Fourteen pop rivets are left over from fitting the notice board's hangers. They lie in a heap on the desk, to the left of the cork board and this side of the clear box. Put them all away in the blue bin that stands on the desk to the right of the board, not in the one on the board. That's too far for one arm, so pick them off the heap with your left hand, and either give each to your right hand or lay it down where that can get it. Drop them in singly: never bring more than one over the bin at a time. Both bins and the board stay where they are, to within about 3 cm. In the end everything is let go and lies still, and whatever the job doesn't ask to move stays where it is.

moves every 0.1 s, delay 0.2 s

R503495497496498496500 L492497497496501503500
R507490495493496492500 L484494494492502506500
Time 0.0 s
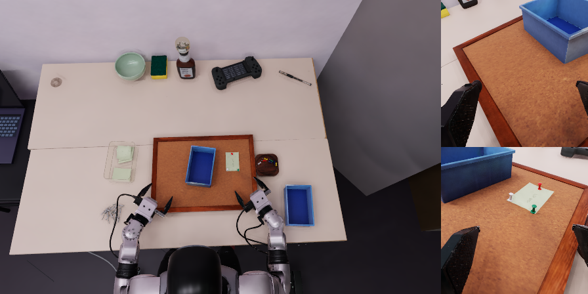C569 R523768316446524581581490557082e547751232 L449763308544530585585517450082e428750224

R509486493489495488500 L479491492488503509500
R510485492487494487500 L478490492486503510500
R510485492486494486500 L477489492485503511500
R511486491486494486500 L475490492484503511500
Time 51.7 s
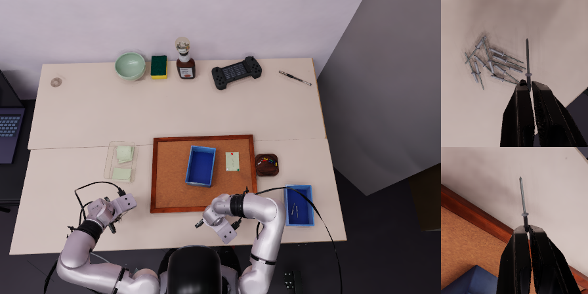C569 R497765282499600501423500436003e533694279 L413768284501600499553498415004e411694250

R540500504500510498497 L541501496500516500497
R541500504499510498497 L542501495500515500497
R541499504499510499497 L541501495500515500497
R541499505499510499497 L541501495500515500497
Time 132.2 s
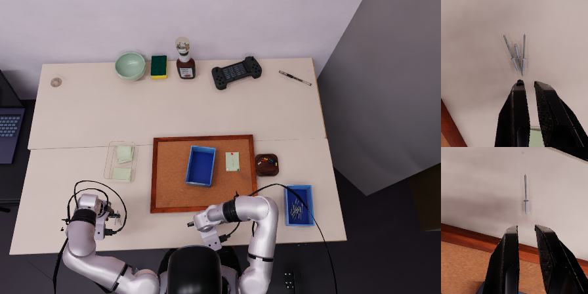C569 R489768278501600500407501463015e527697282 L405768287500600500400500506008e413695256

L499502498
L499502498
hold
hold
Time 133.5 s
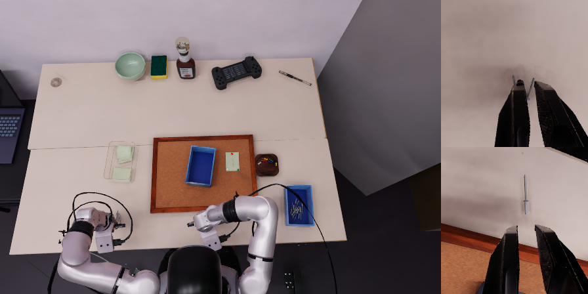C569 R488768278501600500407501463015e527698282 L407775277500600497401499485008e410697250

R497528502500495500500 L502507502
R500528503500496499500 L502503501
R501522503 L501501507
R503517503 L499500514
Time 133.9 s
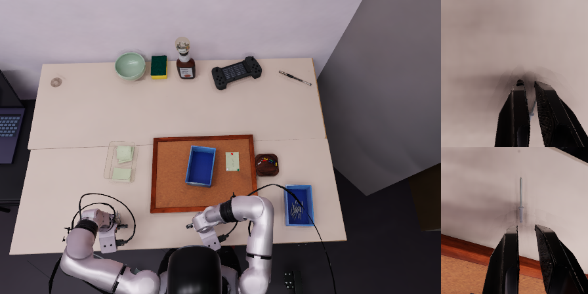C569 R487775277500600500409500458015e525702283 L408780278499600498401499485008e411699253

R503511501 L498500518
R503508500 L497500521
R502504500 L498501513
R502504500 L499502506
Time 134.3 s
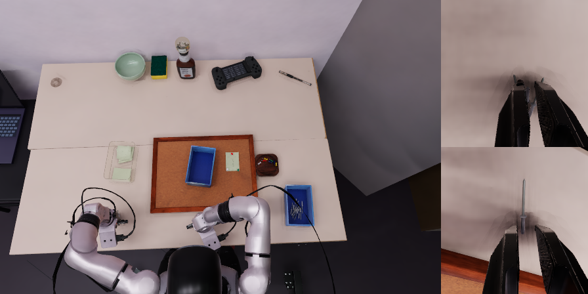C569 R486780278500600500410500456015e523706283 L407780283499600497401499486008e413700257

R502504499500501500484 L501502502502499499492
R503503499500501500484 L501502501501499499492
R505500500 L503498500
R505496500 L503494499
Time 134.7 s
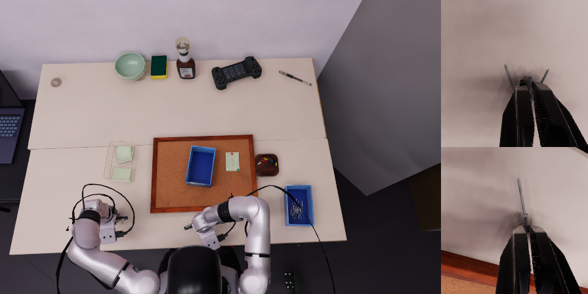C569 R485780278498600500410498456004e523706283 L406780284499600497401498485004e413701259

R505485500 L503484498
R502474499 L502474497
R500468496 L502469497
R499467495 L502469496
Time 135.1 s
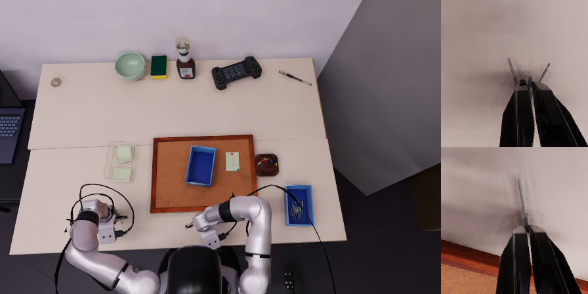C569 R487777279500600503410501457003e524704283 L407777285500600499401500484004e413699257

R499479494 L502480496
R498490495 L502492497
R499498496 L502499498
R499498498 L502499500
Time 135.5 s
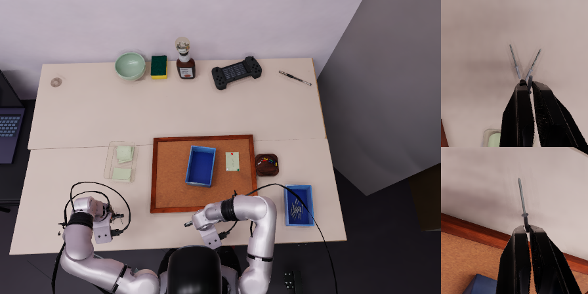C569 R487768279500600502410501457003e526697282 L407768284500600499401500484004e412695254

R499498498 L502499500
R499498498 L502499500
hold
hold
hold
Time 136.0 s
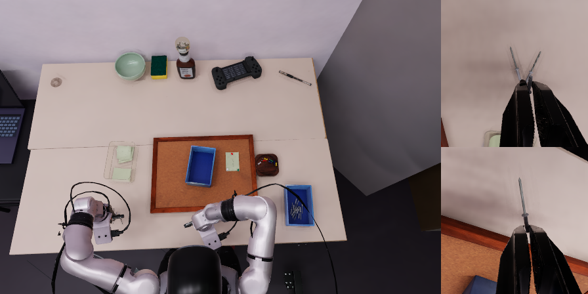C569 R487768278500600501410500457003e526697282 L407768284500600498401500484004e412695254

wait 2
R513499503500504500497 L514500499500498500497
R527498505499508500497 L527500498500496500497
R538498507500510499497 L541501498501495499497
R541499505499508499497 L544502497500494499497
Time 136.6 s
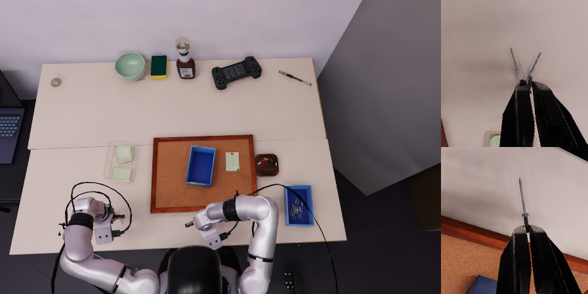C569 R489767279499600501408499460003e529696281 L409767284499600498401499483004e412694253

R541499505499507499497 L544503495500494499497
R541499505500507499497 L543502495500494499497
R541500504500507498497 L544502495500494499497
R541500504499507498497 L544502495499494499497
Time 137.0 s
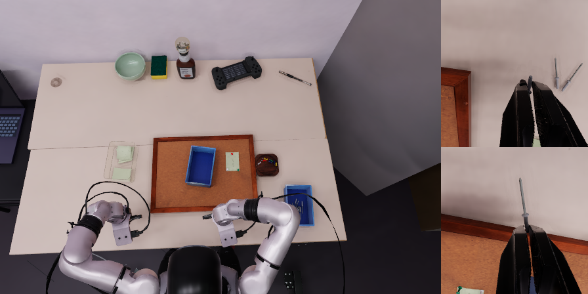C569 R504765283499600501404499473003e542694276 L423768283499600499403499477004e412693253

R541499504499507498497 L544502495499494499497
R542499505499508499497 L544501496500494499497
R542499506499508499497 L543501496500494499497
R542500506499508498497 L542501495500493499497
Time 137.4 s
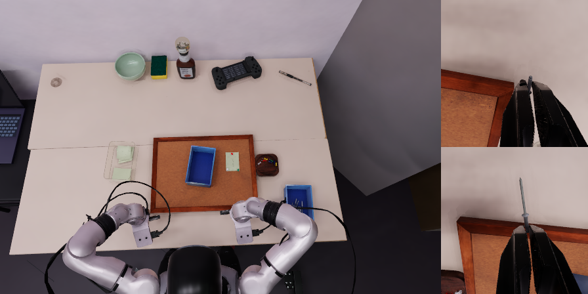C569 R519764285499600501401499486003e553693268 L440768282499600499404499471004e416693258

R542499506499508498497 L542502494499493499497
R542499506499508498497 L541502494499493499497
R543499506499508498497 L540502495499493499497
R543500506498509498497 L540502495500493499497
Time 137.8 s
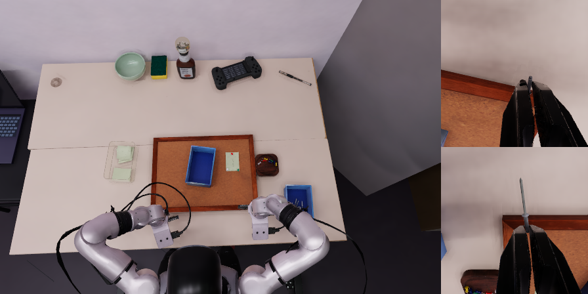C569 R532763288499600501400499495003e558693261 L453769281499600499406499467004e421693266

R544500506498509499497 L540502495500493500497
R544501505498509499497 L540503495500492500497
R546502505499510498497 L540504496500492499497
R544502506499510498497 L539504498500492499497
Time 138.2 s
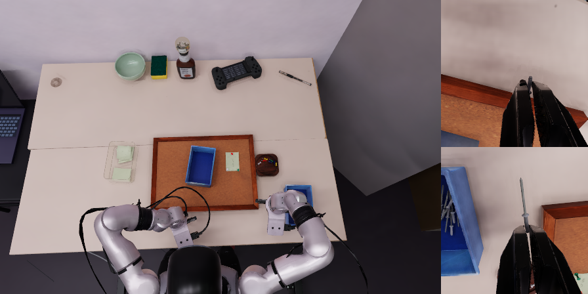C569 R546762291499600501400499506003e561694258 L467770279499600498408498462004e432696274

R544501507499511498497 L539505499501492499497
R545501507499513498497 L540505499501491499497
R544504507500514498497 L538510499501490499497
R544506506500515498497 L536513500500489499497
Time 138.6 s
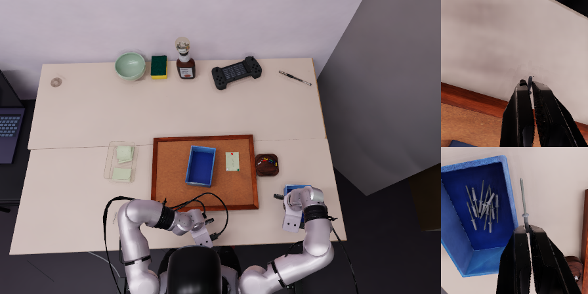C569 R560762293499600500402499519003e561695258 L481772277498600498410498456004e445700280

R535516504499515498497 L525515502500490499497
R527525502499515497497 L515514503501490499497
R517525500500514498497 L506510503501492499497
R511520500501514498497 L503507501501493500497
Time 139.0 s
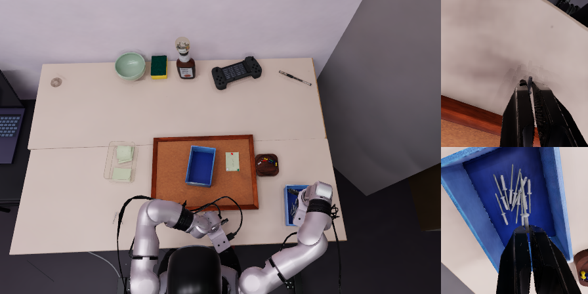C569 R572768296499600499407499536003e559700264 L493778277499600498416498446004e456707281

R507510500500509498514 L502502501500496499514
R506505499500504498513 L502500500500498499510
R506490497499496498509 L500492500500500499506
R506479496499491498500 L497484499
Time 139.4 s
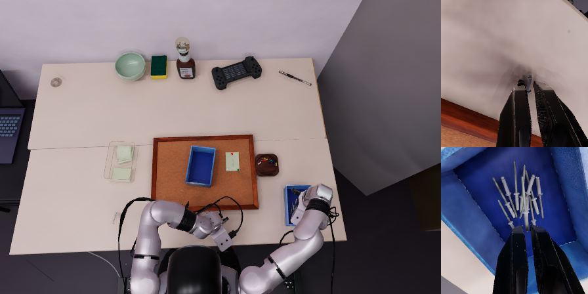C569 R573772297498600501411498546010e558704265 L493779278498600499419498441010e457709281

R499474491497486497500 L485480500500502499500
R491477487496483496500 L475481500499503499500
R477488485496483497500 L467486500499504499500
R467498487497484497500 L464491499499505500500
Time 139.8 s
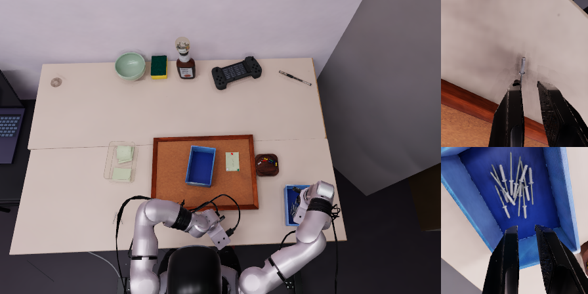C569 R571763297498600503406497533015e559699263 L488774279499600499420499440014e451705280

R461503489498487499500 L465493500500506500500
R459503491499487500500 L465494500500506500500
R460503490498488500500 L463495500500505500500
R461503490498488500500 L463497500499505500500
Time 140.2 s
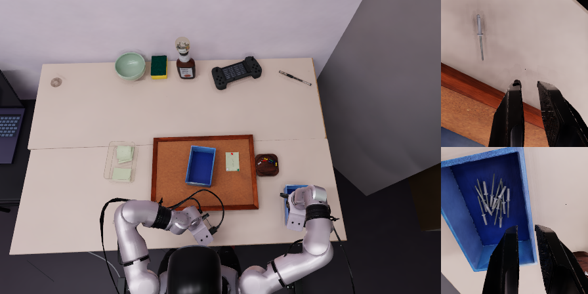C569 R560761294500600501401500517015e561695258 L476771280499600499418499442014e440700278

R461504490498488500500 L463498500499505500500
R460506491499488500500 L463499501499506500500
R461506491499488499500 L463499501500506500500
R461506491499488499500 L463500501500505501500
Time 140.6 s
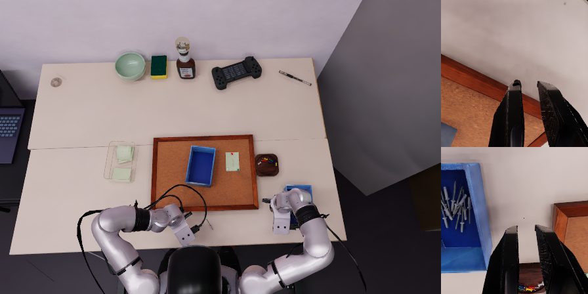C569 R546762291500600501400500501015e561694258 L462769281500600499417499444014e427696271

R461506491499488500500 L461500502500505501500
R462506492500488500500 L462501502499505501500
R461506493500488500500e483495520 L461501503499504501500
R461506492500488500500e479496522 L461501503499504500500
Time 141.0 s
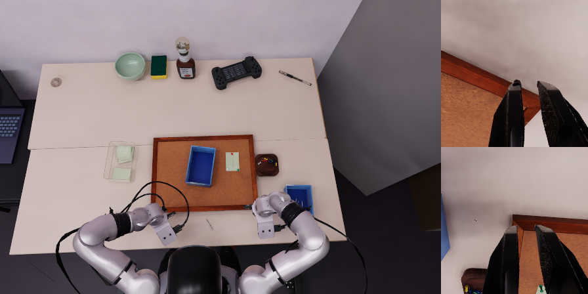C569 R532763288501600500401501485015e557693263 L448768282500600499415500447014e418694262

R463507491499489500500 L462500503500504500500
R464508490499490500500 L462500503499504500500
R462507492499489500500 L461499503499504500500
R463505493500490500500 L460499504499503500500
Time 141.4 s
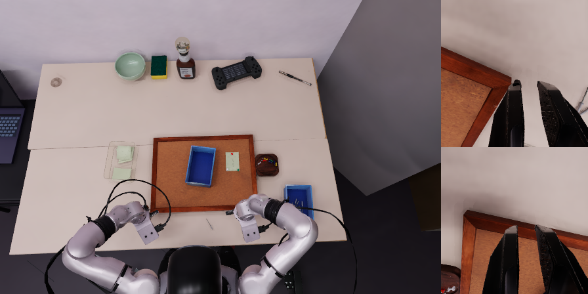C569 R518765285500600500405500468015e550692270 L434768283500600499414500450014e413694255

R466505494500489500500 L463500503499503500500
R471504495500489500500 L469501501
R477504496500490500500 L474501500499502501500
R486503499500494500500 L483501499
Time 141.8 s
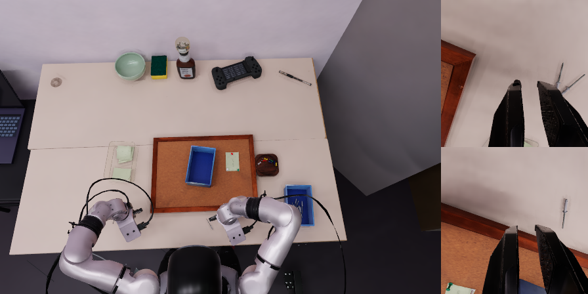C569 R504767282500600500411500454015e540693277 L421768285500600499412500453014e412694252

R489503499500496500500 L486501499
R489503499500496500500 L487501500
R489503497500496500500 L486502500499501500500
R491502498 L489502500
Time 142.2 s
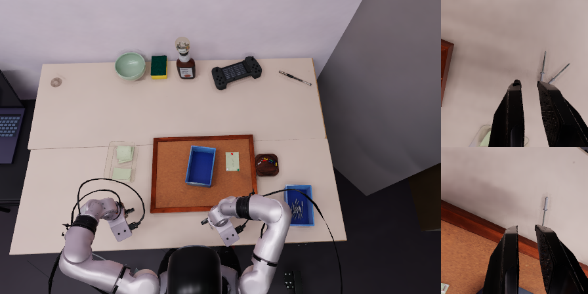C569 R498767281500600501416500446015e535694279 L415767286500600499411500454014e412695252

R492502499499498500500 L491501500
R492502499499498500500 L492501500
R492502499500497500500 L491501501
R494502498 L492501501
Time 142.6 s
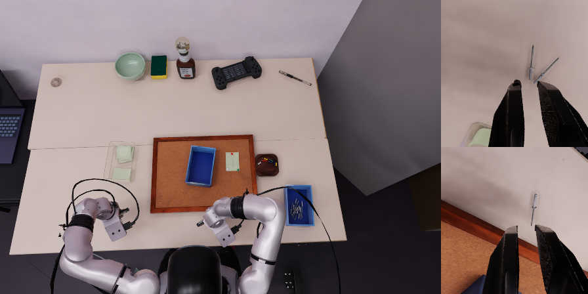C569 R495768281500600501419500442015e531695280 L411768286500600499411500455014e412695253

R496502499 L495501500
R498502500
hold
hold
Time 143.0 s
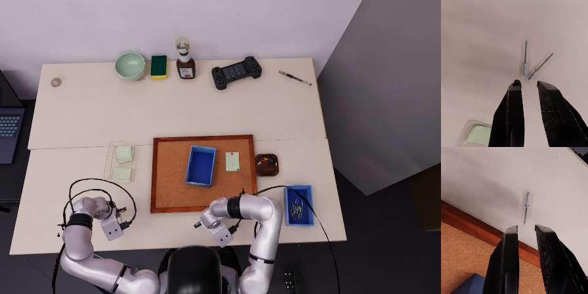C569 R493768280500600501420500440015e530695281 L409768286500600499410499456014e412695254

hold
hold
hold
hold
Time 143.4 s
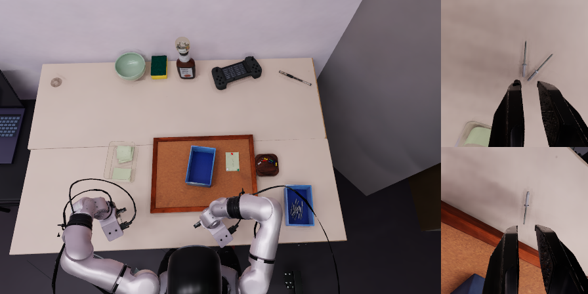C569 R493768280500600500420500440015e529695281 L409768286500600498411499455014e412696254

R501511496500503499500 L501511499
R500522492500506499500 L502522498
R501527493500506499500 L502527498
R501527496501505500500 L502526499
R502521500 L501521500
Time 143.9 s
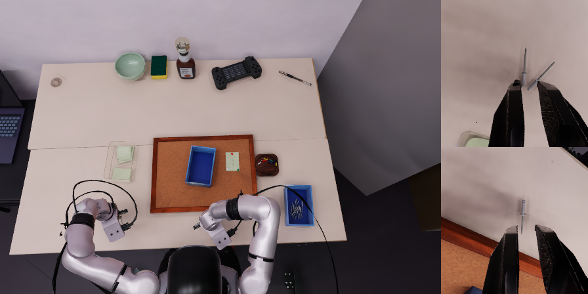C569 R492774277500600499416499445015e528700282 L410774285500600497411499455014e412698255

R501516502 L500516500
R501509503 L499509500
R501506502 L498505500
R501505501 L497503499
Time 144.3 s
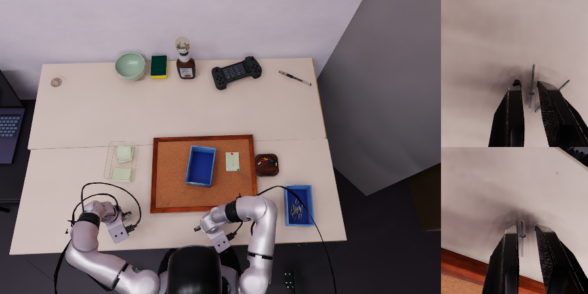C569 R493780277500600499415500448015e528704283 L411780284501600498410500456014e413700257

R501505501 L498503499
R501504501501500500484 L498502499500500501487
R502504502501500500484 L497502499500500501487
R505500503 L501498500
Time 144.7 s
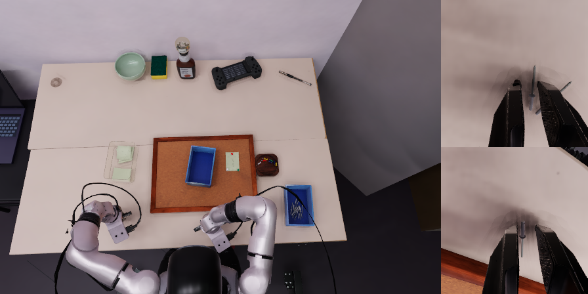C569 R492780277499600499415498447010e528704283 L410780284500600497410499456009e413701257

R505496503 L501494500
R505485503 L501483499
R502475500 L500475498
R500469497 L501470497
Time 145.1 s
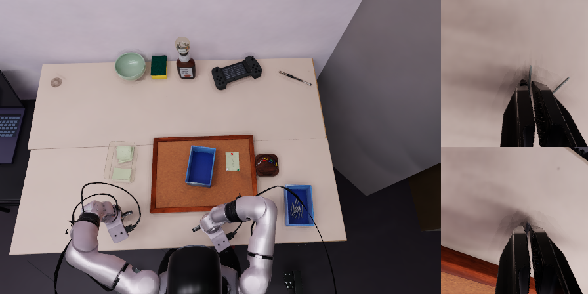C569 R493779278500600501415500448004e528703282 L410779285500600499410499456003e412700257

R500468496 L502469496
R500479496 L502480497
R500491496 L503492497
R500498497 L502499498
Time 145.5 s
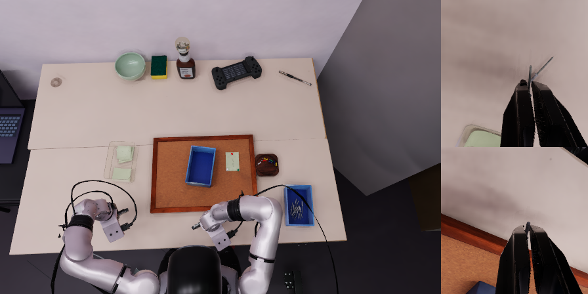C569 R493769279500600501415500448004e530696281 L409769285499600499410499456003e412696253

hold
hold
L501499501
hold
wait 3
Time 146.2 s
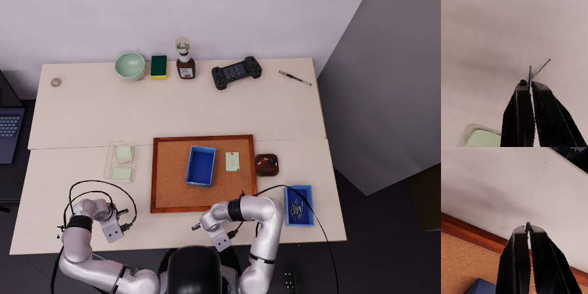C569 R493768278500600500415500447004e531695280 L410768284500600498410499456003e411695252

R513499503500506500496 L514500498
R526497505500512500496 L528500496
R536497507500515499496 L540502494500501499498
R539498505500514499496 L542503492
R539498505500513499496 L541503491
R540498505499513499496 L542503491500501500498
